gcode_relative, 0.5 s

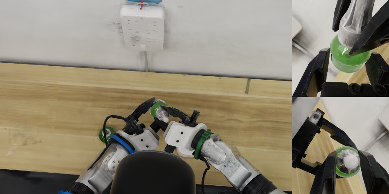R 272 6 163, 49 81 -31, 83 -32 46, 27. L 291 17 134, 85 -50 -14, -48 -64 -60, 43. Camera 15 7 1175, 28 4 -96, 14 -99 0

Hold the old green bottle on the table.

T1 G91 G1 X-0.6 Y0.4 Z-0.2 A0.1 B0.4 C-0.2 S18.7
T2 G91 G1 X-0.2 Y0.6 Z-0.2 A-0.2 B0.0 C0.0 S31.4
